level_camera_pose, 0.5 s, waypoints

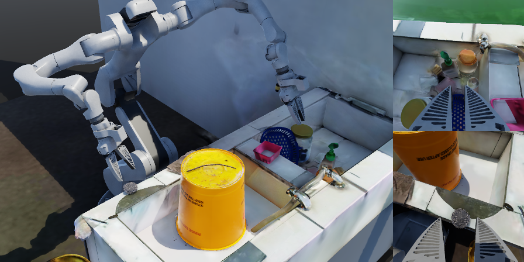R -288 1134 1360, 39 90 -20, -48 1 -88, 75. L 472 1068 1650, 38 89 -24, -64 6 -77, 27. Camera 1218, 0 56 83, 100 0 0
R428783590539590480452501412075 L618767663538589476436506423027

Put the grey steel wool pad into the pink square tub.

R431798587539590480453500412077 L618767663538589476436506423028
